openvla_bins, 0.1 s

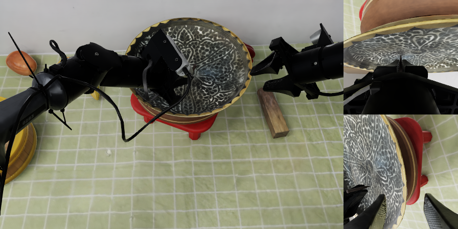R 183 -74 623, -61 11 78, 67 61 44, 40. L 30 -79 653, 75 -1 66, -43 -76 48, 5. Camera 709, -1 -52 -86

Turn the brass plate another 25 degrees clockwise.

128 128 128 128 128 128 102 128 128 128 128 128 128 0
